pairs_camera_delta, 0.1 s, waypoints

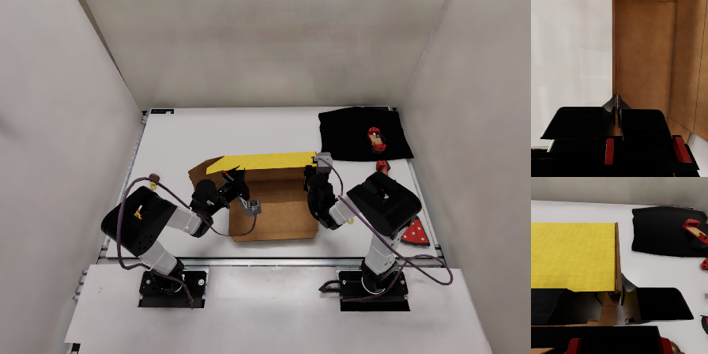R 168 -18 1044, 0 -70 71, 100 -2 -1, 21. L -71 -31 959, 70 -57 43, 3 62 78, 2. Camera 946, -2 -54 -84

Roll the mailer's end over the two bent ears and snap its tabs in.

R: position x=+4 y=-2 z=-2 rotation rx=+0.4 ry=+0.5 rz=+0.6 grip=-1 | L: position x=+0 y=+0 z=+0 rotation rx=-0.3 ry=-0.4 rz=+0.1 grip=-2
